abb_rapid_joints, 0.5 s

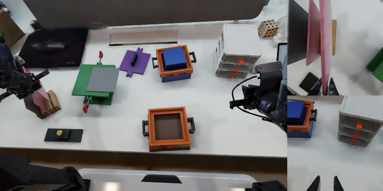R joints 10 50 51 -34 0 0, 294 -253 234, 81 15 -57, 18 -98 0, 17. L joints 25 84 85 -65 -5 -11, 305 470 203, 32 25 -92, 62 -79 0, 3. Camera -11 -9 742, 48 12 -87, 6 -99 -11
T_ROB_R: MoveAbsJ [10.5,49.8,50.8,-34.1,0.1,0.1], vmax, fine, tool0;
T_ROB_R: g_MoveTo 17.2;
T_ROB_L: MoveAbsJ [25.1,84.1,85.1,-65.2,-5.0,-11.4], vmax, fine, tool0;
T_ROB_L: g_MoveTo 3.2;

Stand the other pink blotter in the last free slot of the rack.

T_ROB_R: g_MoveTo 17.5;
T_ROB_L: MoveAbsJ [29.3,87.0,81.0,-62.0,-1.0,-4.0], vmax, fine, tool0;
T_ROB_L: g_MoveTo 0.0;
